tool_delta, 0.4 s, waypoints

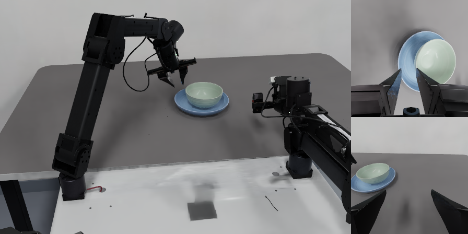R 296 545 995, -21 28 93, 98 2 22, 90. L 9 560 1127, 27 91 30, 96 -28 -3, 28. Camera 653, 0 53 85, 100 0 0

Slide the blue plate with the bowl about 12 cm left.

R500500500 L495474529489501498501
